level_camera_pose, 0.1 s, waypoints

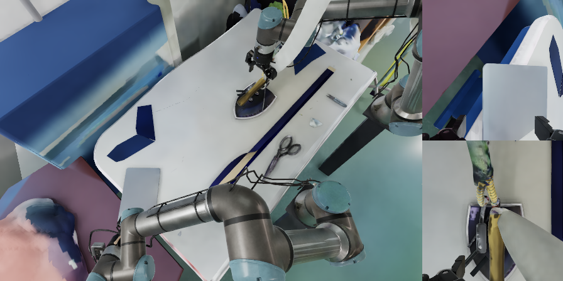R 172 922 751, 0 100 0, 72 0 -69, 88. L -360 1063 152, 2 72 70, 1 -70 72, 88. Camera 1107, -4 90 43, 100 4 0
R543731438500600500572500431088 L410766288502572570501430572088

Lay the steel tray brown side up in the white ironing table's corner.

R542732437500600500572500431088 L409767288502570571501429570088
